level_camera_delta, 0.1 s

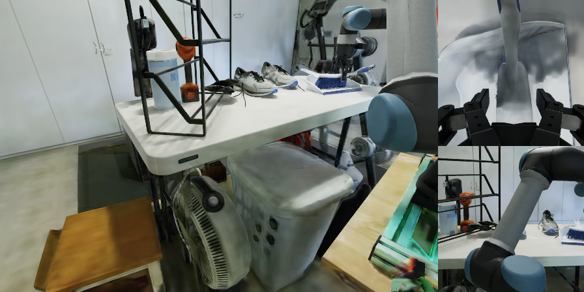R 599 198 1143, 0 100 0, 12 0 -99, 56. Camera 253, -1 44 90, 100 3 0

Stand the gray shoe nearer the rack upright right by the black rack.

R499495499500500500523
